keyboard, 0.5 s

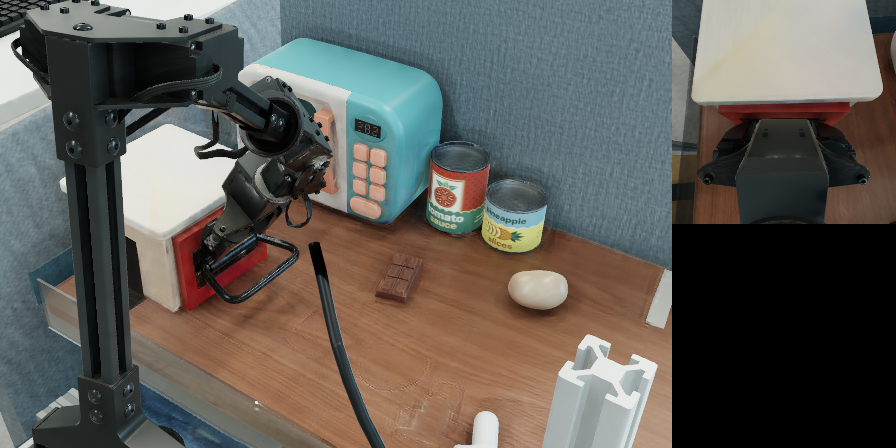R -95 461 631, -44 82 35, 63 0 78, 56. Camera 532, 0 58 81, 100 0 0

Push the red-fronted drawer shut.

> a13 w10
